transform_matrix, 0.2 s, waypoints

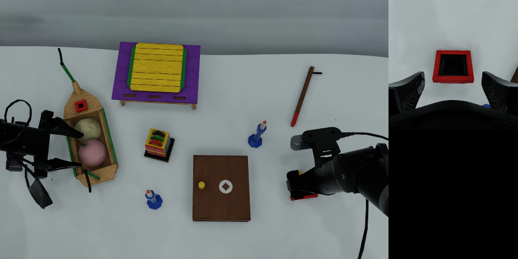R 329 -226 74, 9 2 -100, -21 98 0, 81. L 377 297 66, 8 -69 -72, -99 -11 0, 64. Camera 163 18 791, 36 2 -93, 6 -100 0
right matrix: -0.973 -0.209 0.093 0.329 -0.208 0.978 0.018 -0.226 -0.094 -0.002 -0.996 0.074; gripper: 0.081
left matrix: 0.077 -0.994 0.078 0.377 -0.711 -0.110 -0.694 0.297 0.699 -0.002 -0.715 0.066; gripper: 0.064

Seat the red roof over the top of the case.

right matrix: -0.976 -0.203 0.074 0.325 -0.203 0.979 0.009 -0.228 -0.074 -0.006 -0.997 0.062; gripper: 0.082
left matrix: 0.078 -0.994 0.079 0.377 -0.711 -0.111 -0.694 0.297 0.699 -0.003 -0.716 0.066
